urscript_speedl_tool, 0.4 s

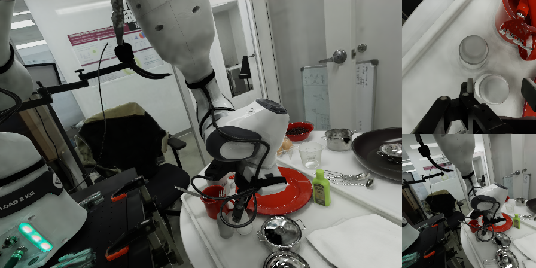R -6 436 465, -36 91 19, 45 0 89, 61. Camera 507, -10 34 93, 96 28 0

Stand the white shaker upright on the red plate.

speedl(in_tool([0.000, 0.000, 0.013, 0.00, -0.01, -0.01]), a=5)
rq_move(78)
